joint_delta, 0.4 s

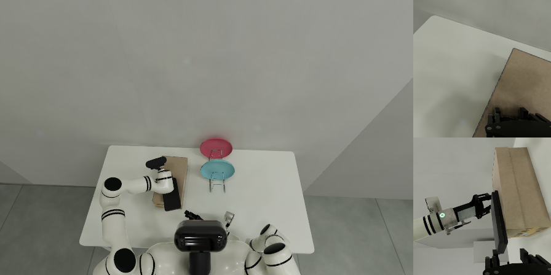R joints 30 117 -24 45 -100 -76 76, 268 59 115, 52 85 0, 0 -1 -100, 41. L joints -72 -84 -22 -79 -56 65 81, 462 190 124, 43 16 -89, 35 -94 1, 37. Camera -83 -3 1300, 57 -3 -82, -2 -100 2

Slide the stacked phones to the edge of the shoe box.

R500500500500500500500499 L482509487449492572425499
